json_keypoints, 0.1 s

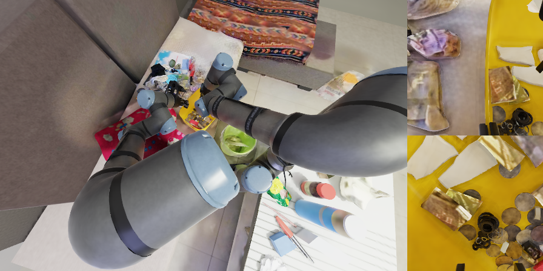R 466 15 102, 3 27 -96, -99 -10 -6, 41. L 469 110 101, 43 -45 -78, -63 -77 11, 4. Camera 43 44 785, 28 -4 -96, -5 -100 3
{"right": {"points": [462.5, -17.5, 217.3, 495.7, 18.4, 103.6, 435.6, 12.1, 100.2]}, "left": {"points": [417.4, 164.3, 194.9, 461.2, 100.7, 102.3, 476.2, 119.3, 99.7]}}

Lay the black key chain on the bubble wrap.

{"right": {"points": [462.3, -6.8, 195.8, 494.6, 24.4, 80.5, 435.2, 15.5, 77.1]}, "left": {"points": [417.5, 164.4, 194.9, 462.5, 102.4, 102.0, 475.0, 117.8, 99.9]}}
